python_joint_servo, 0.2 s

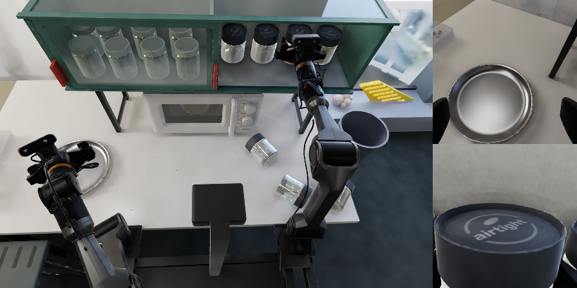R joints -4 104 -85 -9 -14 8, 573 -303 375, 100 1 1, 1 -100 0, 85. L joints 38 31 -44 0 50 0, 165 406 290, 71 45 -55, 55 -84 1, 98. Camera -197 -5 918, 54 -3 -84, -1 -100 2
right.servo_j([-0.065, 1.807, -1.488, -0.152, -0.245, 0.145])
right.gripper.move(0.085)
left.servo_j([0.660, 0.545, -0.764, 0.002, 0.876, -0.002])
left.gripper.move(0.098)

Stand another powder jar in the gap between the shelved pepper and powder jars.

right.servo_j([-0.066, 1.890, -1.569, -0.120, -0.244, 0.118])
right.gripper.move(0.044)
left.gripper.move(0.099)
